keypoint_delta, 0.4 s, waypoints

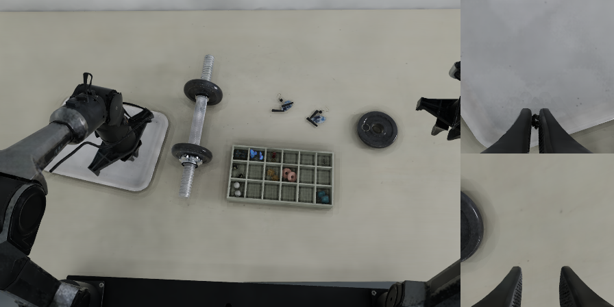R 433 749 336, 1 100 3, 93 0 -36, 26. L -225 796 306, 0 100 -2, 62 1 79, 6. Camera 855, -1 93 36, 100 1 0

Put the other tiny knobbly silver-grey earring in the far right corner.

R500500500504500498496500502 L583425491510497508506500530
